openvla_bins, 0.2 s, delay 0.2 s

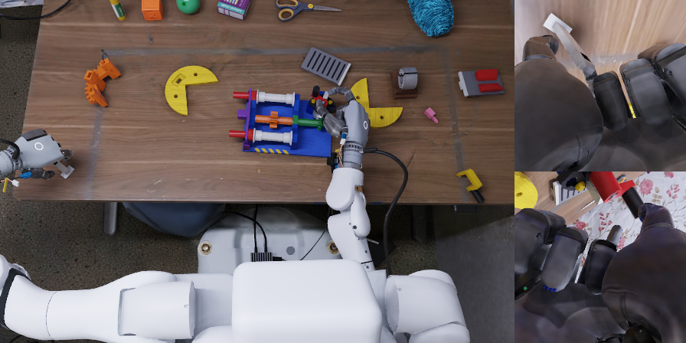R 177 -190 1242, -55 -50 67, -77 60 -19, 29, tips -57 -149 229, -55 -185 229, -25 -142 130, -7 -151 124, 12 -154 121. L -527 -16 1260, -21 14 97, 59 -77 24, 35, tips -55 143 227, -55 188 228, -20 146 129, -1 148 123, 18 153 118. Camera 1279, 0 -29 -96

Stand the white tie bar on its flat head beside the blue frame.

128 128 128 128 128 128 83 128 128 128 128 128 128 128 128 128 128 128 128 128 128 128 128 127 128 129 129 128 0 130 131 127 129 124 127 128 128 128 128 128 128 128 128 128
